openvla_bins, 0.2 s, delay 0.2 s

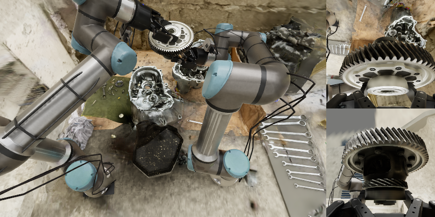R 27 -228 716, -88 2 -48, -27 -84 46, 75. L 34 -274 636, 78 9 62, -27 -84 47, 74. Camera 986, -2 -48 -88

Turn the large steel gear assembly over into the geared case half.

128 128 128 128 128 128 98 128 128 128 128 128 128 99
